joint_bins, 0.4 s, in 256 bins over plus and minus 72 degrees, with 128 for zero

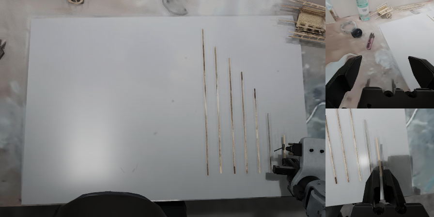R joints 33 -69 -25 -14 74 42 7, 156 -351 41, 45 -2 -89, -8 -100 -2, 3. L joints 14 38 75 -51 -14 77 -84, 156 281 181, 77 -30 -57, -34 -94 3, 82. Camera 143 13 848, 14 -12 -98, 2 -99 12

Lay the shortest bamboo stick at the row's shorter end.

123 130 136 132 124 125 128 2 128 128 128 128 128 128 128 255
